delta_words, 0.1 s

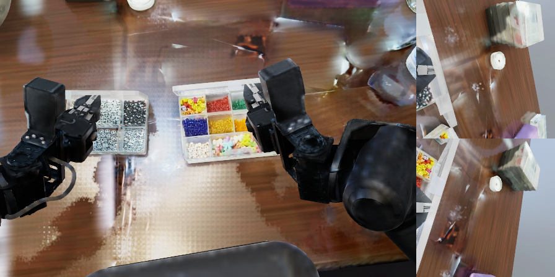R 56 720 269, -33 59 74, 91 1 40, 0. L -219 753 264, 25 59 76, 95 0 -31, 0. Camera 867, -2 97 26, 100 2 0

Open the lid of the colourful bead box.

R up 2 away 14 tipaway 2 open 1 L right 1 up 1 away 13 tipaway 2 tipright 1
